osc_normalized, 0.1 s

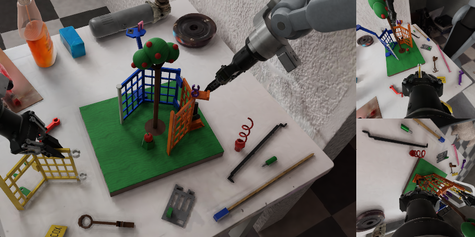R 574 -167 116, 14 53 -84, -46 79 42, 0. L 511 216 135, -19 -54 -82, -94 34 0, 13. Camera 66 184 845, 51 -28 -81, -38 -92 8

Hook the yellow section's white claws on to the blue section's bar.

[0.000, 0.000, 0.000, 0.000, 0.000, 0.000, 1.00, -0.002, -0.001, 0.001, -0.002, 0.003, -0.002, 1.00]
